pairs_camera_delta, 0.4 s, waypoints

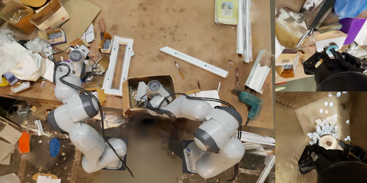R 98 36 1280, 0 20 98, 20 -96 20, 87. L -452 -259 1258, -27 -15 95, -96 10 -25, 31. Camera 1285, 0 -20 -98

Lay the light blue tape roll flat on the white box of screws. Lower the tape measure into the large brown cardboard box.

R: position x=+1 y=+1 z=-6 rotation rx=-0.6 ry=+0.3 rz=-0.7 grip=+1 | L: position x=+1 y=+0 z=+0 rotation rx=+0.0 ry=+0.5 rz=-0.2 grip=+10
